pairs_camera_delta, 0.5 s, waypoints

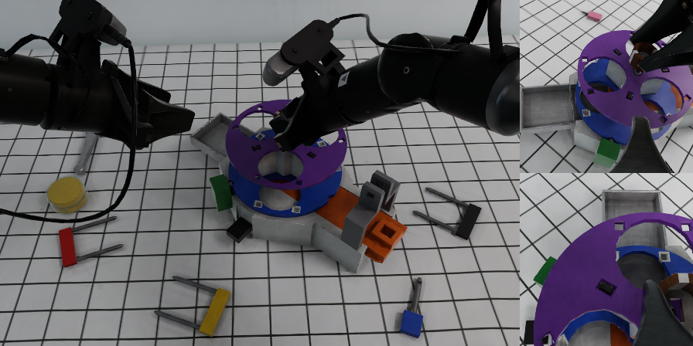R 33 -70 600, -53 9 84, 64 -61 47, 32. L -92 -67 488, 72 0 69, 60 49 -63, 43. Camera 581, -2 -63 -77

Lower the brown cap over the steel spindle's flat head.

R: position x=+0 y=+5 z=+4 rotation rx=-0.6 ry=-0.1 rz=+0.3 grip=-6 | L: position x=+0 y=+0 z=+0 rotation rx=+0.0 ry=+0.0 rz=+0.1 grip=+1
